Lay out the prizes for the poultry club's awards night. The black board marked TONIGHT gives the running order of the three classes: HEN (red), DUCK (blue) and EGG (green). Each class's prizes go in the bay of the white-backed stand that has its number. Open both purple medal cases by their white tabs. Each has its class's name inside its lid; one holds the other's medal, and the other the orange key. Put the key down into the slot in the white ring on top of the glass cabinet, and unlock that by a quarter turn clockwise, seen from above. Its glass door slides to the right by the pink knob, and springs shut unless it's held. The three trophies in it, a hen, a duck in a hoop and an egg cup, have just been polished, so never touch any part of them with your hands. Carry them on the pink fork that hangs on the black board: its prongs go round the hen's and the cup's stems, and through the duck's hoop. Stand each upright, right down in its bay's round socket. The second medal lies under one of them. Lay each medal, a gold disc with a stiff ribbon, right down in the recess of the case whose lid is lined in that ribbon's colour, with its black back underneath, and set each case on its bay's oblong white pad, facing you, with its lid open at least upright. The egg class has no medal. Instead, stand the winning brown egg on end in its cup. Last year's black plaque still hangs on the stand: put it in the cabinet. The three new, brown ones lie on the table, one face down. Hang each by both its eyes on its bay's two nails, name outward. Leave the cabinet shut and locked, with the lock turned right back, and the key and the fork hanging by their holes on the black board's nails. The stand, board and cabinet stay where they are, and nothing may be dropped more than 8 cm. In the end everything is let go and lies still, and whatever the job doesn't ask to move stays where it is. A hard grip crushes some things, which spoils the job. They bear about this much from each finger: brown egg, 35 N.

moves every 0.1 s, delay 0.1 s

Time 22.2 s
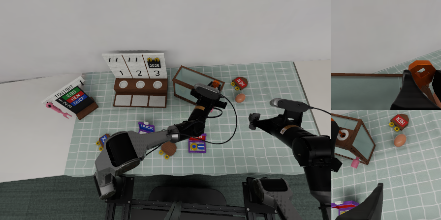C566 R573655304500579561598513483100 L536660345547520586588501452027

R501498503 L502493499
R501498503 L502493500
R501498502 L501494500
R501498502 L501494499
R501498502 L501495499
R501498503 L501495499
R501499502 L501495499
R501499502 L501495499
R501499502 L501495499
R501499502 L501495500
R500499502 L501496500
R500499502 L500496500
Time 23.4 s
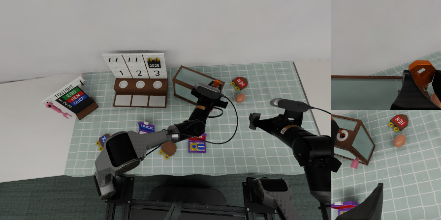C566 R573655304500579561598513483100 L537659345548519586587500451027

R500499502 L500497500
R500499502 L500497500
R500499502 L500497500
R500499502 L500497500
R500499502 L499498500
R500499502 L499498500
R500499502
R500499502
R500499502
R500499502 L499500500
R500499502 L499501500501500499490
R500499502 L498503499502499499490
L498504499
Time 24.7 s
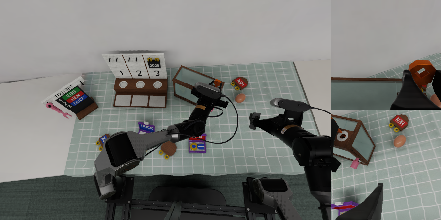C566 R573655305500579561598513483100 L537658345548518586587499451027

L497505500
L498505501
L498506501
L498506501
L498506501
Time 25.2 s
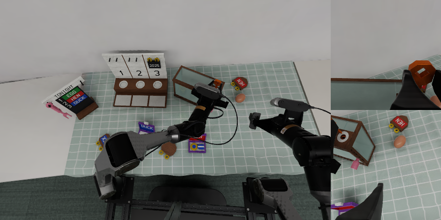C566 R573655305500579562598513483100 L537658344548516586587499451028

L498506501
L498506501
L498505501
L499505500
L499503500
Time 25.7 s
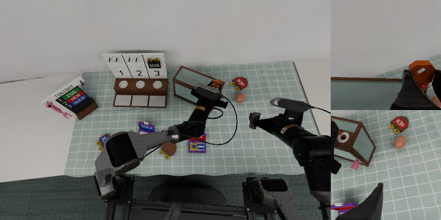C566 R573655305500578562598513483100 L537658345548516586588499452028

L500502500
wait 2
L500503500
L500506500
L500507500
L500508500
L500508500
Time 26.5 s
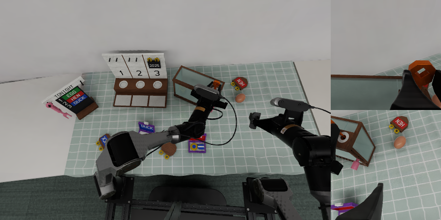C566 R573655305500578562598513483100 L537660345547516587588499452028

L500508500
L499509500
L499509500
L499507500
L500509500
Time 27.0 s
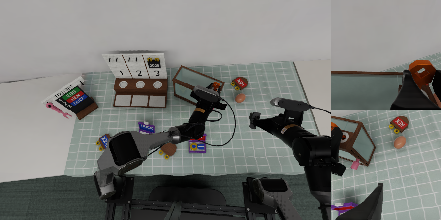C566 R573655305500578562598513483100 L537662344548516587588499452028

L500512501
L500512501
L500512501
L500512501
L500512501
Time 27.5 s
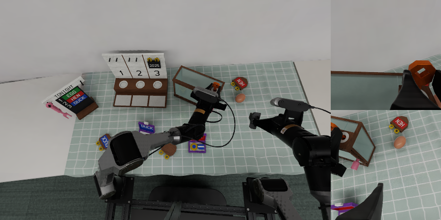C566 R573655305500578562598513483100 L536662344547514587588499452028

L500512501
L500512501
L500511501
L501510500
L501510500
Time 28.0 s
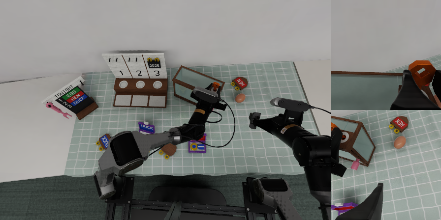C566 R573655305500578562598513483100 L536662344547513587588499452028

L501510500
L501510500
L501510500
L501510500
L501510500
L501510500
L501510500
L501510500
L501510500
L501509499
L501510499
L501510499
L501510500
L501510500
L502510499
L502510499
L502510500
L501510500
L501509500
L502510499
L502510499
L502509500
L501510500
L501510500
L502510500
L502510500
L502509499
L502510500
L501510500
L501510500
L502510500
L502510499
L502509499
L501510500
L501510500
L501510500
L502509500
L502510500
L502510500
L502509500
L501509500
L502510499
L502510499
L501510500
L501510500
L501510500
L502510500
L502510500
L502509499
L502509499
L501510500
L501510500
L501510500
L501510500
L501510500
L502509499
L502509499
L501510500
L501510500
L501510500
L501505499
L501500499498500502490
L501495499497500503490
L500491499497500503490
L499487499497500502490
L498483499
L497479500
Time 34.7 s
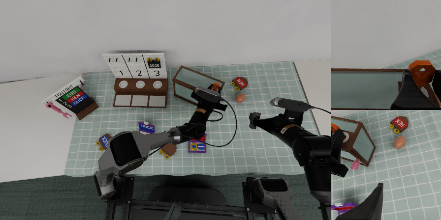C566 R573655305500578562598513483100 L537664344547519586588502452028

L497479500
L497479500502498498490
L497479500502498498490
L497479500502498497490
L497479499502499497490
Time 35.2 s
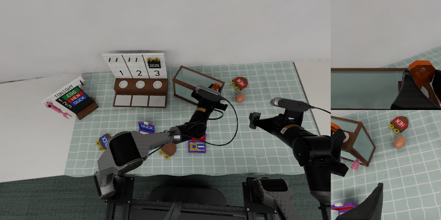C566 R573655305500578562598513483100 L537664344546521586588502452028

L497479499503499497490
L497479499503499497490
L497479499503499497490
L497479499503499497490
L497479499503499497490
L497479499503499497490
L497479499503499497490
L497480500502499497490
L497483500502499498490
L499491500
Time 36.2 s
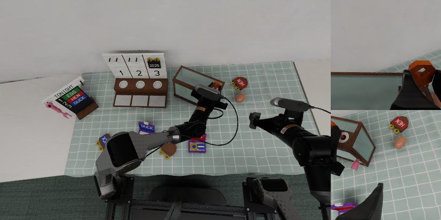C566 R573655305500578562598513483100 L537660344546519586588501453028

hold
hold
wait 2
L501499501
L501501501501499499490
L501502502
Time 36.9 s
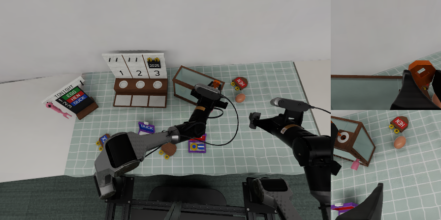C566 R573655305500578562598513483100 L536659344546519587588501453028

L501503502
L502504502
L502505501
L502504501
L502504501
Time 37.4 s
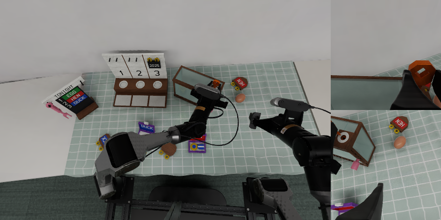C566 R573655305500578562598513483100 L536659345545518587589501454028

L502504501
L502503501
L502503501
L502503501
L502504501
L502504501
L501503501
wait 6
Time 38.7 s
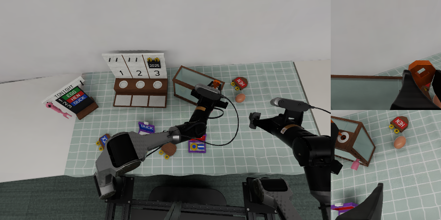C566 R573655305500578562598513483100 L536659345545518587589501454028

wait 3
L500502500
L500504500
L500506500
L500507500
L500508500
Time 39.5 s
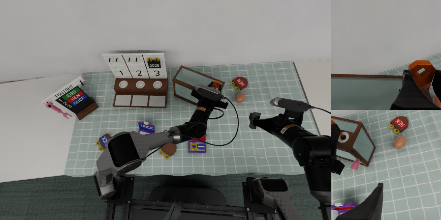C566 R573655305500578562598513483100 L537660345545517587589501454028

L499509499
L499511499
L498512499
L498511499
L498511499
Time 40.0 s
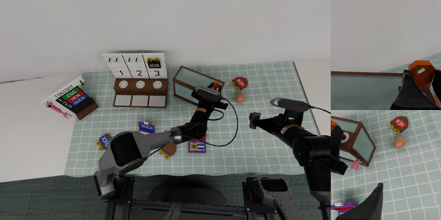C566 R573655305500578562598513483100 L537662345546516587589500454028

L499514499
L499515499
L498514499
L498514499
L498514499498500503490
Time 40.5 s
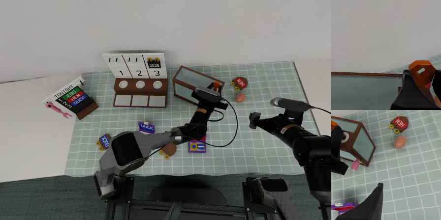C566 R573655305500578562598513483100 L537662345546515588589500454028

L498514499498500503490
L498514499498500503490
L498514499498500503490
L498514499498500503490
L498514499498500503490
L498513500498500502490
L498513500498500502490
L498513500497500502490
L499513499497500503490
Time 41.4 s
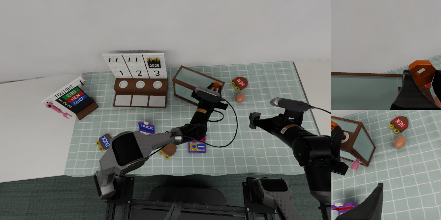C566 R573655305500578562598513483100 L537662345546514588589500454028

L499513499497500503490
L498513499497500503490
L498513500497500502490
L498513500497500502490
L498513500497500502490
L499513499497500503490
L499513499497500503490
L498513499497501503490
L498513500497500502490
L498513499497500502490
L499513499497501503490
L499513499497500503490
L498513499497500503490
L499513499497501503490
L498513499497500502490
L498513499497500502490
L499513499497501503490
L498513500497500503490
L498513499497500503490
L499513499497501503490
L499513499497501502490
L498513499497500502490
L499513499497500503490
L499513499497501503490
L498513499497500503490
L498513499497500502490
L499513499497501502490
L498513500497500502490
L498513499497500503490
L499513499497501503490
L499513499497500503490
L499513499497500502490
L499513499497501503490
L498513500497500502490
L498513499497500503490
L499513499497501503490
L499513499497500503490
L498513499497500502490
L499513499497501502490
L498513500497500502490
L498513499497500503490
L499513499497501503490
L499513499497500503490
L499513499497500503490
L499513499497501503490
L498513500497500502490
L499513499497500502490
L499513499497500503490
L498513500497500503490
L498513500497500503490
L498513500497500502490
L499513499497500502490
L499513499497500502490
L498508499497500503490
L498503499497500503490
L498499499497500503490
L498494499497500502490
L498490498497500502490
L498485498
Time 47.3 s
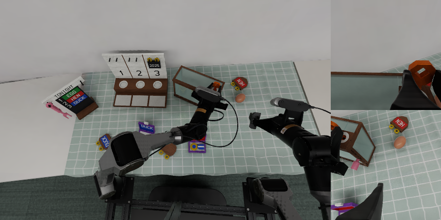C566 R573655305500578562598513483100 L537662345545517588589502454028

L498485499
L499486499
L500489499
L500491499
L500491499
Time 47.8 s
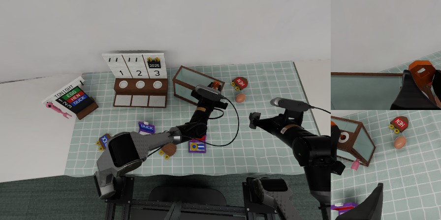C566 R573655305500578562598513483100 L536661345544519588589503454028

L500491499
L500491499
L500491499
L500492499
L501495499
L501497499
L501497499
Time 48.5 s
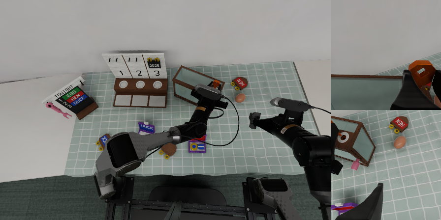C566 R573655305500578562598513483100 L536659344545518588589502454028

L501498499
L501498499
L501498499
L501497499
L501498499
L501498499
L501498499
L501498499
L501498500
L501500500
L501501501
L500502501
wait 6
L500502501
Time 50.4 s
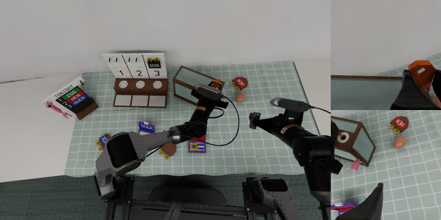C566 R573655305500578562598513483100 L536659345545518588589501454028

hold
hold
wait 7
L500502500
L500504500
L500506500
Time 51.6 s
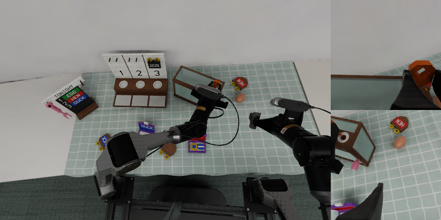C566 R573655305500578562598513483100 L537659345545518587589502454028

L500507500
L499508499
L498509500
L498509500
L498509500
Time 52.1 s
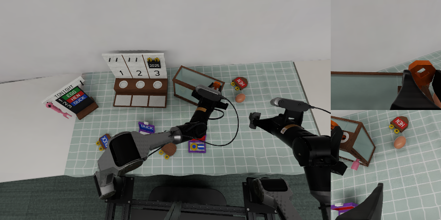C566 R573655305500578562598513483100 L537662344546519587588501453028

L497507500
L497510500
L497513500
L497513500
L498513501
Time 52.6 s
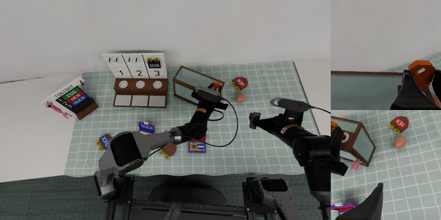C566 R573655305500578562598513483100 L537662344546516587588501453028

L498513500
L498513500
L498513500
L498512500
L499513500
L499513500
L498513500
L498513500
L499513500
L499513500
L499513500
L499512500
L499513500
L499512499
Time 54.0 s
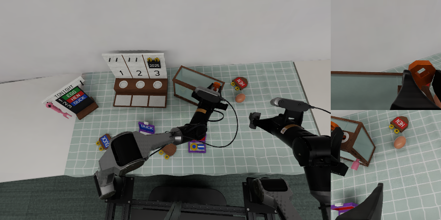C566 R573655305500578562598513483100 L537662344546516588589501454028

L499512499
L499512499
L499512499
L499512500
L499511500
L500511499
L500511499
L499510499
L500511499
L500511499
L500511499
L500510499
L500511499
L500510499
L500510499
L500510499
L500510499
L500510499
L500510499
L500509499
L500508499
L500508499
L500509499
L500508499
L500509500
L500509499
L500508499
L500508499
L500509499
L500508499
L500508499
L500509499
L500508499
L500508499
L500509499
L500508499
L500508499
L500509499
L500509499
L500508499
L500508499
